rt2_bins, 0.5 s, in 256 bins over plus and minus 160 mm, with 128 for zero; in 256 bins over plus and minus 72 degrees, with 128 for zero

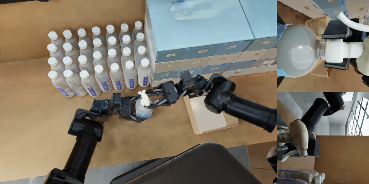R 346 -92 157, 11 99 -6, 99 -11 1, 30. L 341 -97 53, -37 -90 -23, -92 38 1, 73. Camera 165 22 844, 31 -14 -94, -42 -91 0

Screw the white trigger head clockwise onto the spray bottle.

0 129 128 128 128 128 102 255 131 127 127 128 128 162 88
